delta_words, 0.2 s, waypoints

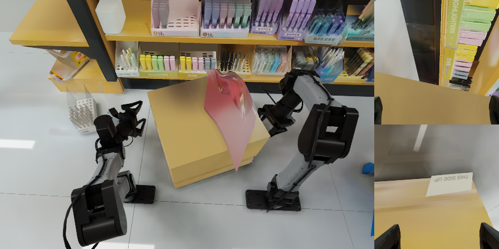R 297 734 401, -39 89 -25, 36 -10 -93, 69. L -188 709 466, 46 23 86, 1 -97 25, 93. Camera 857, 0 87 50, 100 0 0

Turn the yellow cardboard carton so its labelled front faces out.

R left 14 down 6 near 14 tipnear 7 cw 4 tipleft 2 close 1 L right 12 up 6 near 6 tipaway 3 cw 1 tipright 5 close 1
